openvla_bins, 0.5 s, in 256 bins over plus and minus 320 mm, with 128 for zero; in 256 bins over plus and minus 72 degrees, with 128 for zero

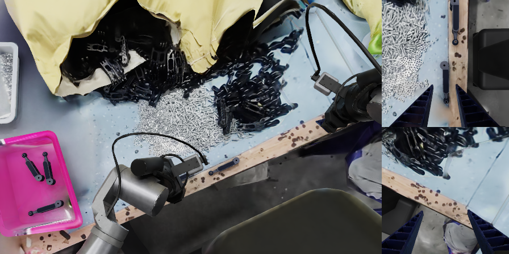R 367 -45 991, -21 3 98, 62 -77 16, 79. L -32 140 1024, 34 2 94, 43 89 -17, 41. Camera 1095, 0 -20 -98

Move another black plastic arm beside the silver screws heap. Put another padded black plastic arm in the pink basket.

128 128 128 128 128 128 198 127 132 141 128 128 130 61
